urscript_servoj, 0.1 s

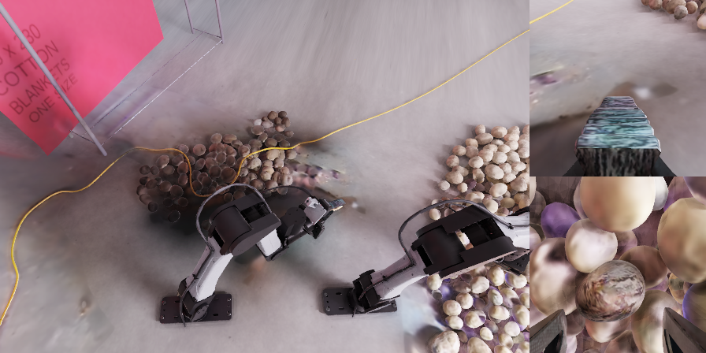R joints -78 102 76 -52 0 -36, 77 -595 86, 4 -20 -98, -66 -74 12, 61. L joints -57 124 40 70 -1 1, 271 -176 44, 55 -80 -23, -83 -56 -1, 23. Camera -166 25 929, 55 0 -84, -4 -100 -2
servoj([-1.3630, 1.7816, 1.3278, -0.9086, 0.0071, -0.6368]) # right
rq_move(97) # right
servoj([-0.9898, 2.1564, 0.7001, 1.2201, -0.0112, 0.0097]) # left
rq_move(196) # left

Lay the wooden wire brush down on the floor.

servoj([-1.3637, 1.7113, 1.5238, -1.1604, -0.0033, -0.6352]) # right
servoj([-0.9910, 2.1813, 0.6931, 1.2784, -0.0009, 0.0001]) # left
rq_move(255) # left
